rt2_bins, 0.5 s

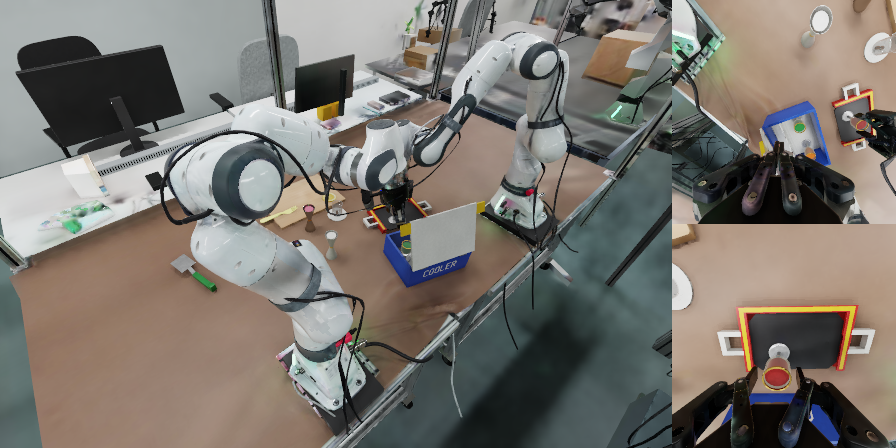R 255 -78 81, -17 6 -98, -31 -95 0, 62. L 77 125 253, -17 -20 -97, 77 -63 0, 0. Camera -352 753 964, 55 -46 -70, -64 -77 0

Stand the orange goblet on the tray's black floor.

0 112 126 167 128 128 128 70 128 128 128 128 128 128 255
